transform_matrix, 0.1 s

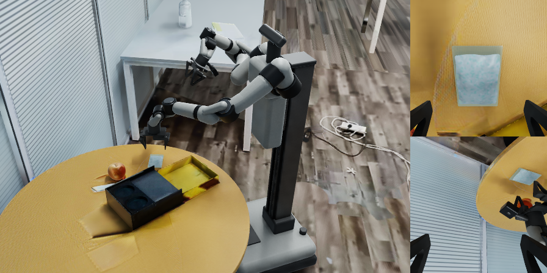R 276 -266 312, 56 -3 -83, 4 100 -1, 89. L 507 -99 80, 1 -1 -100, -93 37 -1, 88. Camera 849 1492 1239, -29 -77 -56, -94 35 0
right matrix: -0.827 0.035 0.561 0.276 0.025 0.999 -0.027 -0.266 -0.561 -0.008 -0.827 0.312; gripper: 0.089
left matrix: -0.374 -0.927 0.007 0.507 -0.927 0.374 -0.013 -0.099 0.010 -0.011 -1.000 0.080; gripper: 0.088

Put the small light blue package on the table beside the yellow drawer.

left matrix: -0.374 -0.928 -0.010 0.501 -0.928 0.374 -0.002 -0.096 0.006 0.009 -1.000 0.095; gripper: 0.090
